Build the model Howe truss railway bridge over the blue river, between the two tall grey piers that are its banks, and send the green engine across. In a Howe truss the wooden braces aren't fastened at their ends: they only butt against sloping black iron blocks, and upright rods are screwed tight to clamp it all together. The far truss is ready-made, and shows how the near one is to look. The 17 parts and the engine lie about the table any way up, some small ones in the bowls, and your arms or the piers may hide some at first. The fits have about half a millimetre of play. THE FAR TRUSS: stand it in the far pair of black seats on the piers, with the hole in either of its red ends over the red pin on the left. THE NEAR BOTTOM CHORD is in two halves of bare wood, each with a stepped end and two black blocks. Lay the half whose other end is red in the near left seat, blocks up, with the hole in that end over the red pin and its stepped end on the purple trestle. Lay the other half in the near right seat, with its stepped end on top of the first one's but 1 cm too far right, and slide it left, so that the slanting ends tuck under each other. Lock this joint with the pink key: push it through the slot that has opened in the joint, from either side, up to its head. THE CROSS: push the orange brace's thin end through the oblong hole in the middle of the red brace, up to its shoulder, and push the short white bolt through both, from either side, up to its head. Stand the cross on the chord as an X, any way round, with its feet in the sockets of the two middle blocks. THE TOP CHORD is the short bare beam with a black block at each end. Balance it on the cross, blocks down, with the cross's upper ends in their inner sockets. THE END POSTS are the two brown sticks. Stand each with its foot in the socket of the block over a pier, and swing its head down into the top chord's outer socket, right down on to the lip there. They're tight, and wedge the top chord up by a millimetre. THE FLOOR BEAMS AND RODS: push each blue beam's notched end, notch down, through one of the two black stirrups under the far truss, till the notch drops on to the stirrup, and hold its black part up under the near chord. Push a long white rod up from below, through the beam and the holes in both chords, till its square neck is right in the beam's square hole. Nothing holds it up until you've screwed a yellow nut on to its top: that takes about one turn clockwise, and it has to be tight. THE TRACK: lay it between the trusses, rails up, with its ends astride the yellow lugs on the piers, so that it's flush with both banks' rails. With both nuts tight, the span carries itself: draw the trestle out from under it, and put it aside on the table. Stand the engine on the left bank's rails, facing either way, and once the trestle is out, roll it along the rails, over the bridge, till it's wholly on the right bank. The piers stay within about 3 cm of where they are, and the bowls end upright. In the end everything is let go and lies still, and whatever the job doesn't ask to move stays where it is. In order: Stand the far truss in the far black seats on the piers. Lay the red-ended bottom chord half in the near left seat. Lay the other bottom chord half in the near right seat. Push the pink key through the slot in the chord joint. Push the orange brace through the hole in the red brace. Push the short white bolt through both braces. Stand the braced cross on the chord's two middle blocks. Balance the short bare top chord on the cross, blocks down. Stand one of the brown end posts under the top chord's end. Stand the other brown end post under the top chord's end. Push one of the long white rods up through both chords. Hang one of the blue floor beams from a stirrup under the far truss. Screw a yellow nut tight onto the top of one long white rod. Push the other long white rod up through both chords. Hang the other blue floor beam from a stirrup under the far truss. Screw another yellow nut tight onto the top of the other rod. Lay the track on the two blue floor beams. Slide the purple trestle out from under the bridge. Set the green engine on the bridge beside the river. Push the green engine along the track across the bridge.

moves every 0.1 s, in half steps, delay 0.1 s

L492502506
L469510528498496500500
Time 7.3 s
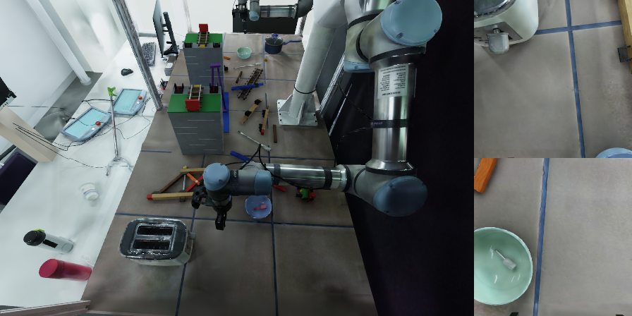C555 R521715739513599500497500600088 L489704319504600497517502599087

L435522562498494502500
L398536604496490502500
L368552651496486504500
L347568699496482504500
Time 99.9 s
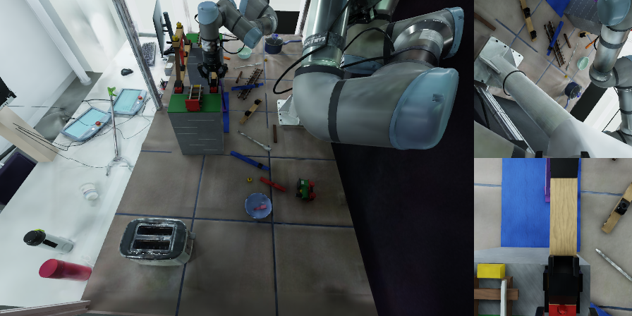C555 R472654469498600502600502503044 L583562430505562578445436554038

R496478500
R496486500
R496490500
R496494500
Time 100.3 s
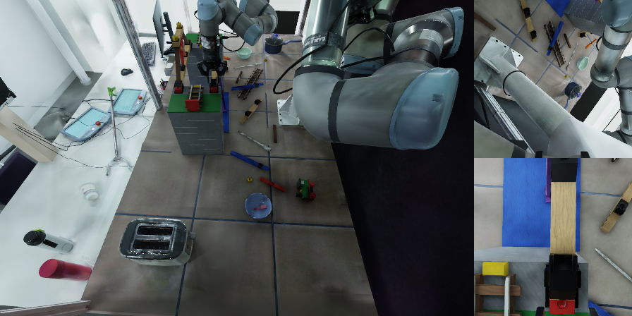C555 R472652469498600502600502503044 L583562430505562578445436554038

hold
hold
hold
hold
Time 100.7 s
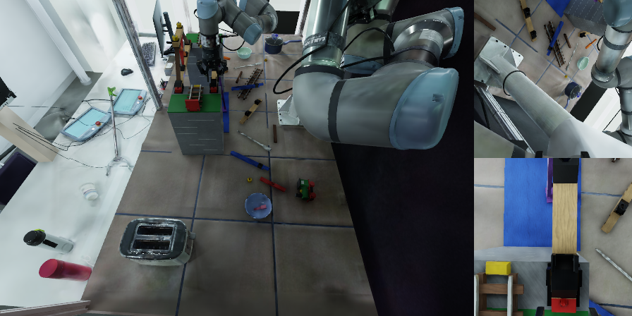C555 R472651469498600502600502503044 L583562430505562578445436554038

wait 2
R502500500
R506498502500506500500
R512496503500514500500
R520492507500524500500
R529490510502534498500
R537488514502542498500
R545484518504550498500
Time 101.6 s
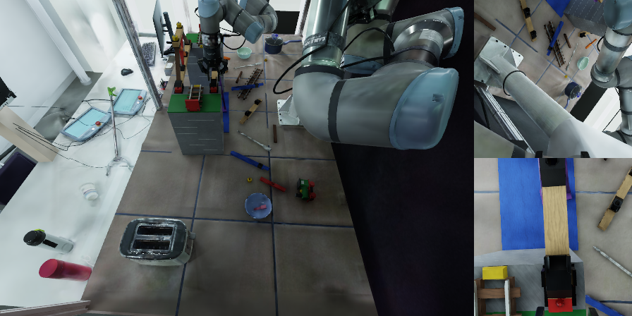C555 R474650470498600502600502494044 L583562430505562578445436554038

R553480523504558498500
R560476527504566498500
R566474532506574498500
R570472536506580500500
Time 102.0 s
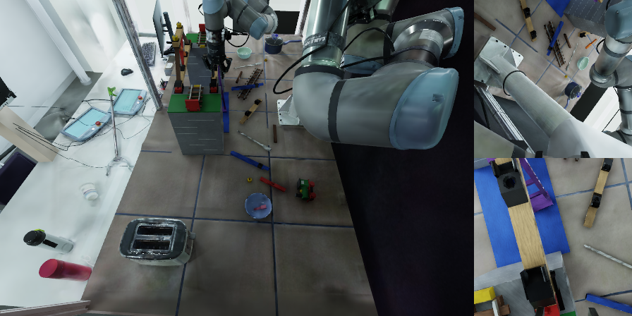C555 R479647472500600504596502471044 L583562430505562578445436554038

R574472542506584500500
R579470546508586500500
R581470552508588500500
R581470556508590502500
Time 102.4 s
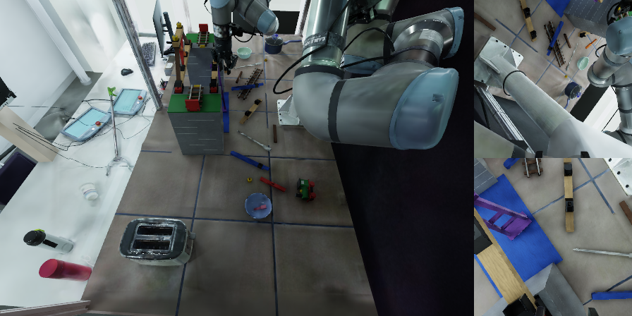C555 R489643477502600507578503437044 L583562430505562578445436554038

R583470560510592501500
R584472564510592501500
R584474566510590503500
R582476568510588503500
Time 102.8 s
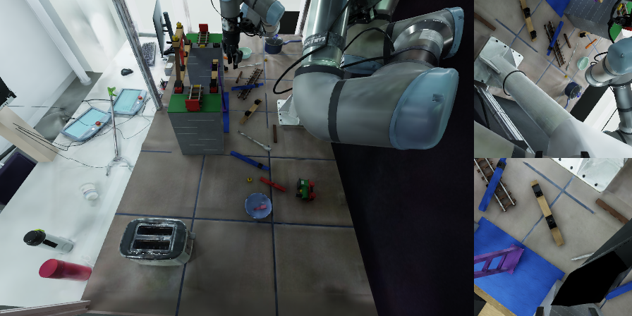C555 R499639485504599509548506413044 L583562430505562578445436554038

R580476568512584503500
R576478568512582503500
R572480566512576503500
R566484562510570503500
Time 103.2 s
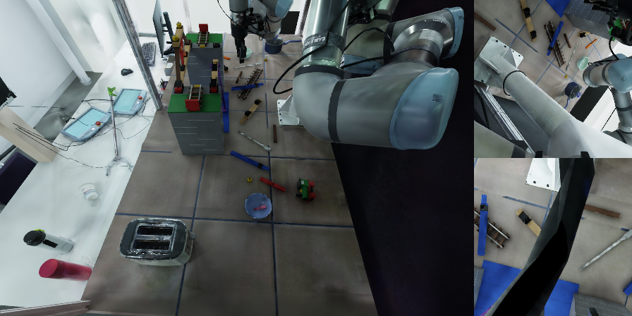C555 R508635492506599512515511402044 L583562430505562578445436554038

R559486559510564503500
R553488551508556504500
R544492544508546504500
R536494536506538502500
